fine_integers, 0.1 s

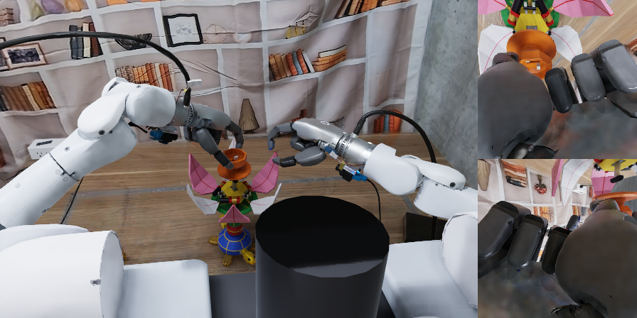R 510 -79 294, 20 71 -68, -90 -14 -41, 23, tips -31 -155 226, -28 -184 226, -7 -148 128, 12 -151 122, 32 -151 116. L 503 18 297, -10 -26 -96, 95 -32 -1, 51, tips -47 139 233, -48 202 233, -12 147 136, 10 150 133, 29 151 125. Camera -204 71 813, 80 -8 -59, -10 -99 0
50996,-7863,29438,-19033,13702,3514,2272,-3140,-15549,22567,-2771,-18422,22601,-654,-14785,12757,1240,-15090,12175,3167,-15077,11582,50309,1836,29697,24039,17356,-3463,5127,-4704,13880,23335,-4764,20177,23320,-1240,14688,13604,1012,14955,13261,2870,15144,12512

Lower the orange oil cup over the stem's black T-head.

51010,-7877,29445,-19038,13687,3531,2400,-3126,-15590,22545,-2746,-18343,22575,-655,-14786,12756,1240,-15091,12174,3167,-15077,11581,50391,1847,29001,24082,17385,-3387,529,-4706,13876,23336,-4749,20141,23319,-1240,14688,13604,1016,14949,13269,2870,15144,12512
